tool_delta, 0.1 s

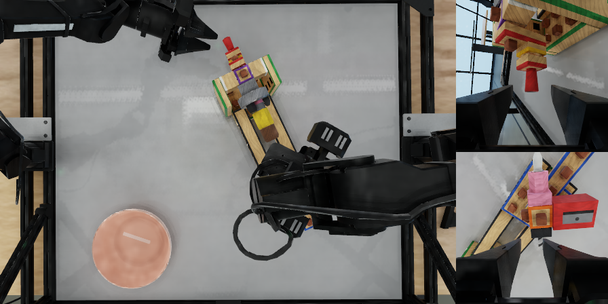R 124 547 -40, -7 100 1, -48 -2 -88, 24. L -45 616 240, 91 36 -21, -39 90 -16, 40. Camera 716, -1 100 1, 100 1 0

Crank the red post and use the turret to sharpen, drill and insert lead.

R503503499501502497501 L499499499500498499499
